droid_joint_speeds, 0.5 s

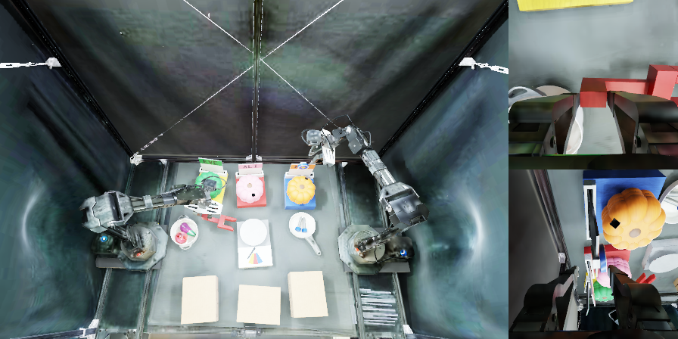R joints -71 0 7 31 75 -76, 329 -237 232, -3 51 -86, -100 0 4, 35. L joints 25 -3 33 1 61 -55, 119 207 87, -1 5 -100, -19 -98 -5, 26. Camera -227 4 1244, 44 0 -90, 1 -100 1

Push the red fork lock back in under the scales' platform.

[0.00, 0.00, 0.00, 0.00, 0.00, 0.00, 0.45, -0.08, 0.05, -0.03, 0.01, -0.02, -0.02, 0.85]
